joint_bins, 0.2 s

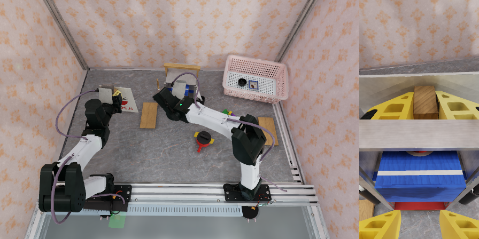R joints 52 109 91 -35 45 44, 384 -3 196, 81 -10 -57, -13 -99 0, 37. L joints 3 67 30 29 7 1, 386 281 230, 98 -13 -15, -13 -99 0, 18. Camera -165 -1 939, 50 -1 -86, 0 -100 1

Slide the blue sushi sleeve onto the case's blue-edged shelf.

126 130 131 129 126 125 98 128 128 128 128 128 128 0
